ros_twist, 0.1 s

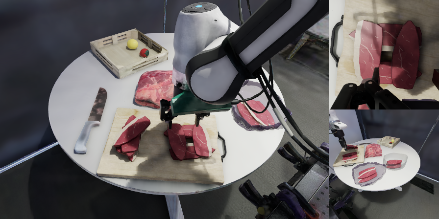R 514 180 109, -2 1 -100, 50 87 0, 80. Camera 227 501 606, 54 -46 -71, -62 -78 3

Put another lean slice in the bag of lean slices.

twist: {linear: {x: 0.000, y: 0.000, z: 0.000}, angular: {x: -0.01, y: -0.02, z: -0.02}}
gripper: {position: 0.080}
